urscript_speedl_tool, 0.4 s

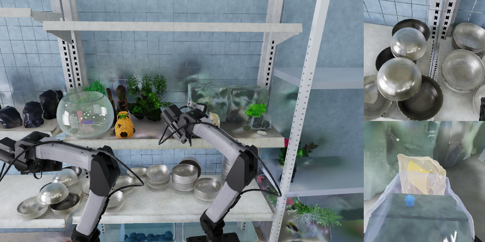R 100 425 991, 56 17 81, 83 -2 -56, 47. L -510 535 846, -11 55 83, 99 -3 16, 94. Camera 833, 0 38 92, 100 -1 0

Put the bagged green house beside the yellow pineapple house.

speedl(in_tool([0.000, 0.001, 0.001, 0.00, 0.00, -0.01]), a=5) # right
rq_move(144) # right
speedl(in_tool([0.000, 0.000, 0.000, 0.00, 0.00, 0.00]), a=5) # left
rq_move(0) # left
